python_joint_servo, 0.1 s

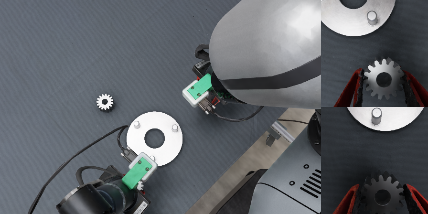R joints 11 147 -37 -39 -83 24, 237 -68 72, 3 34 -94, 100 -10 0, 42. L joints -6 120 -29 38 71 -5, 205 194 66, 1 -34 -94, -100 -7 1, 42. Camera 122 193 805, 22 -22 -95, -70 -71 0
right.servo_j([0.187, 2.558, -0.637, -0.675, -1.448, 0.412])
right.gripper.move(0.042)
left.servo_j([-0.106, 2.086, -0.506, 0.671, 1.232, -0.086])
left.gripper.move(0.042)

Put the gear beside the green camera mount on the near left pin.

right.gripper.move(0.028)
left.servo_j([-0.116, 2.122, -0.507, 0.680, 1.245, -0.109])
left.gripper.move(0.028)
